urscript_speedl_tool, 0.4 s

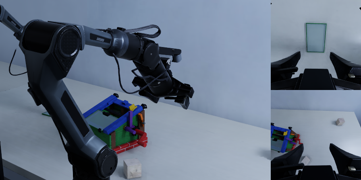R 93 370 1059, 37 74 56, 83 1 -56, 85. L -315 532 1482, 6 99 11, 84 1 -54, 99. Camera 577, 0 31 95, 100 0 0

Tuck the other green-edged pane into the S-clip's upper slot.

speedl(in_tool([0.000, 0.000, 0.000, 0.00, 0.00, 0.00]), a=5) # right
rq_move(37) # right
speedl(in_tool([-0.001, 0.002, 0.002, -0.01, -0.01, 0.00]), a=5) # left
rq_move(0) # left
